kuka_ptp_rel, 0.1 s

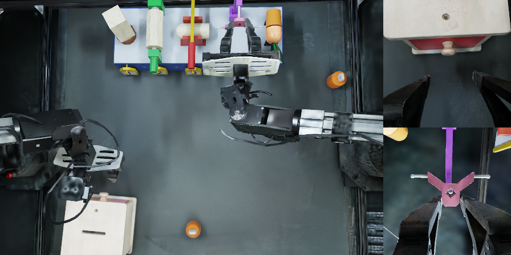R joints -9 10 17 -75 75 -68, 264 -101 221, 94 -3 -34, 2 100 -4, 23. L joints 13 -10 46 144 -70 -55, -66 238 86, -57 5 -82, 7 100 1, 57. Camera -5 -37 868, 8 6 -99, 0 -100 -6

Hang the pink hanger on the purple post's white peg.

R: PTP_REL {A1 -0.09, A2 0.06, A3 -0.04, A4 -0.05, A5 -0.09, A6 0.03}
R: GRIP(12.6)
L: GRIP(57.8)
